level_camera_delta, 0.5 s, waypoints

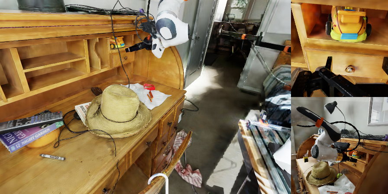R -77 188 908, -82 36 43, 45 -3 89, 81. Camera 439, 3 48 88, 100 -6 0

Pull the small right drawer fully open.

R504551494488496483465
